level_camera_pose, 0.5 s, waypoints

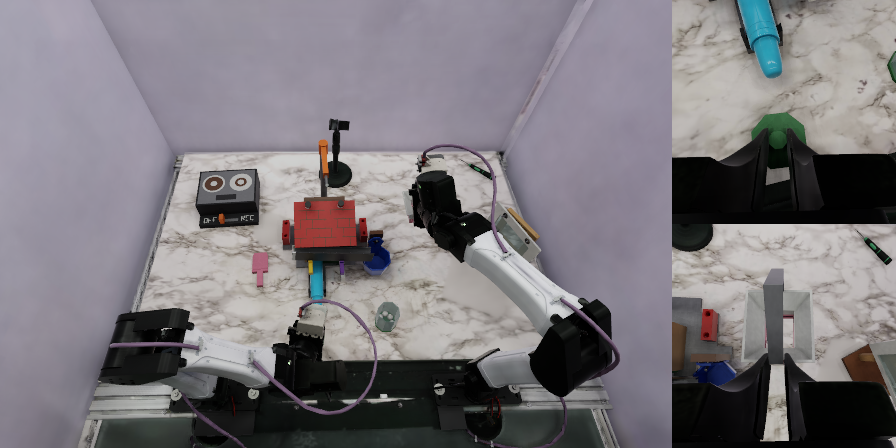R 226 731 541, 2 54 84, 99 -14 6, 12. L -41 908 282, 18 51 84, 98 -2 -20, 16. Camera 954, 1 83 56, 100 -2 0
R557683385502554584599486506012 L490727320518551584598498480016

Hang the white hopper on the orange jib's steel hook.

R555668378475551582589479540000 L489730321516550585598500481000
